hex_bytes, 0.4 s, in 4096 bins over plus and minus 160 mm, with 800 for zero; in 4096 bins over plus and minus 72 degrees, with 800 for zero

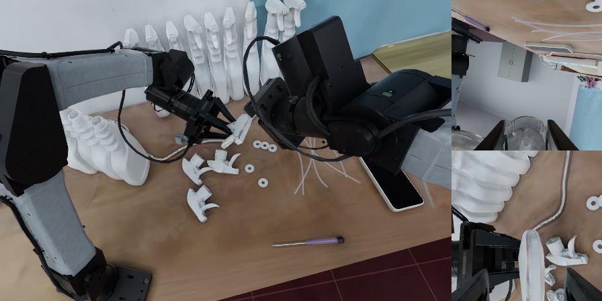R 32 341 282, -40 69 61, 64 69 -35, 54. L -26 411 302, 85 39 -36, 30 19 93, 30. Camera 552, -8 85 52, 100 9 0

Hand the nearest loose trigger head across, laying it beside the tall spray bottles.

7F67F77FF80080080072384080F81D80281680AD06
